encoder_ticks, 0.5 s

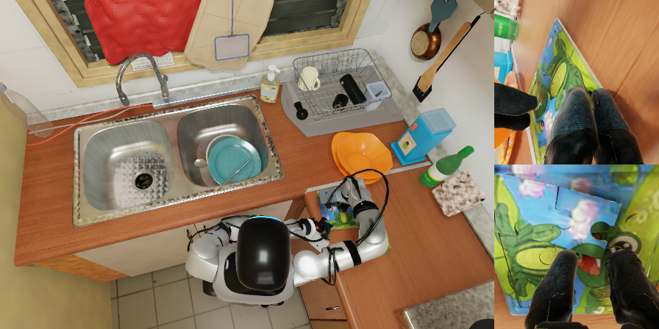R joints -97 -85 114 9 17 1 67, 265 -298 28, 0 0 -100, 99 12 0, 22. L joints -56 -17 -79 22 17 25 -13, 186 -262 13, 22 -88 -43, -47 29 -83, 0. Camera -118 26 1010, 47 2 -88, 7 -100 2
946,1077,3347,2155,2244,2057,2805,22,1408,1849,1149,2293,2246,2333,1902,0

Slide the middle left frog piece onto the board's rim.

972,1105,3346,2192,2252,2041,2793,22,1418,1864,1134,2303,2234,2351,1870,0
